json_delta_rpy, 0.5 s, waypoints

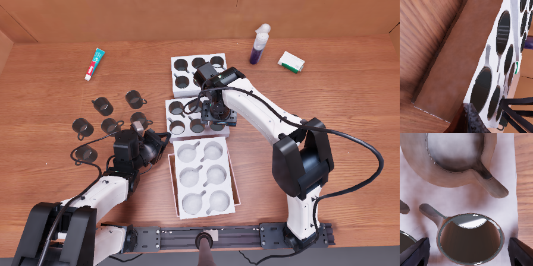R 357 -35 74, 1 1 -100, -10 -100 -1, 62. L 313 131 66, 65 -54 -53, 40 -35 85, 0. Camera 64 30 795, 33 -1 -94, -2 -100 0

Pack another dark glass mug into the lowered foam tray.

{"right": {"position": {"x": -3.0, "y": -201.1, "z": 35.9}, "rotation": {"roll": -0.7, "pitch": -7.2, "yaw": 3.6}}, "left": {"position": {"x": -2.8, "y": 0.8, "z": -4.7}, "rotation": {"roll": 0.5, "pitch": 1.7, "yaw": 0.4}}}
